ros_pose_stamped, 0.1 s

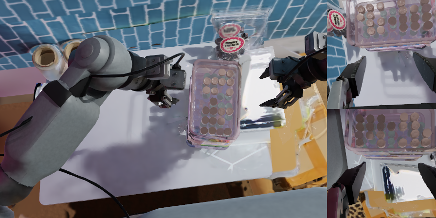R 341 -229 286, 0 45 -89, 98 -16 -8, 71. L 376 -29 284, 6 -45 -89, -98 16 -15, 61. Camera 110 36 1221, 22 -3 -97, -12 -99 0
right_pose: {position: {x: 0.3406, y: -0.2291, z: 0.2861}, orientation: {x: -0.747, y: -0.624, z: -0.147, w: 0.176}}
right_gripper: {position: 0.0706}
left_pose: {position: {x: 0.3756, y: -0.0291, z: 0.2842}, orientation: {x: 0.615, y: -0.752, z: 0.201, w: 0.123}}
left_gripper: {position: 0.0609}

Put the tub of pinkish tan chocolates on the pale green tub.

finished: true
